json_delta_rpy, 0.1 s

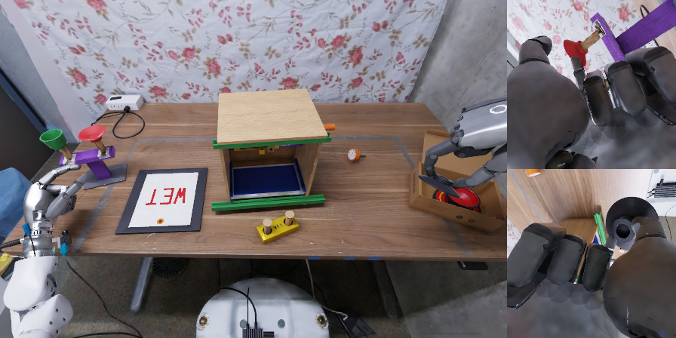R 329 -329 266, 1 1 -100, -69 -72 -2, 28, tips -58 -145 229, -57 -184 231, -20 -142 134, -1 -145 130, 17 -145 120. L 454 486 151, 72 -70 -2, 70 72 2, 33, tips -77 146 216, -78 191 217, -35 150 115, -16 152 116, 7 157 113. Camera 42 28 609, 68 1 -74, 0 -100 -1

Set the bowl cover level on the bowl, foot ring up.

{"right": {"position": {"x": 3.8, "y": -9.7, "z": -4.2}, "rotation": {"roll": -1.3, "pitch": -0.7, "yaw": -0.7}, "grip": 0.00}, "left": {"position": {"x": 4.6, "y": 8.5, "z": -3.1}, "rotation": {"roll": 0.4, "pitch": 0.8, "yaw": 1.7}}}
